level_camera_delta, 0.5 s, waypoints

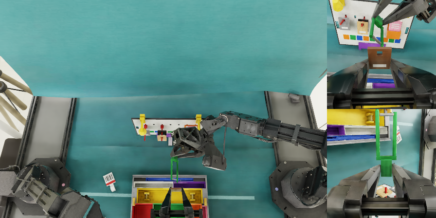R 24 830 226, -63 71 -31, -75 -66 4, 15. L 22 855 117, 3 20 98, 100 -10 -1, 30. Camera 1031, -2 91 42, 100 2 0

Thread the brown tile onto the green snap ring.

R500497500501500501485 L502501500500501501489
